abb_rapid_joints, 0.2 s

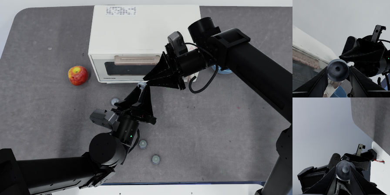R joints 24 109 93 -50 -73 37, 310 11 250, -28 92 -25, -16 -31 -94, 19. L joints -57 89 25 78 -33 -30, 291 30 242, 90 -39 19, -41 -66 62, 30. Camera 5 23 779, 44 0 -90, -2 -100 -1
T_ROB_R: MoveAbsJ [24.1,109.0,92.6,-50.0,-73.3,37.0], vmax, fine, tool0;
T_ROB_R: g_MoveTo 19.0;
T_ROB_L: MoveAbsJ [-57.3,88.9,25.1,78.1,-32.7,-30.5], vmax, fine, tool0;
T_ROB_L: g_MoveTo 30.0;

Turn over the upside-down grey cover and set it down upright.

T_ROB_R: MoveAbsJ [24.1,108.7,92.1,-49.0,-72.6,38.1], vmax, fine, tool0;
T_ROB_R: g_MoveTo 0.0;
T_ROB_L: MoveAbsJ [-57.3,88.9,25.1,78.1,-32.8,-30.5], vmax, fine, tool0;
T_ROB_L: g_MoveTo 24.5;
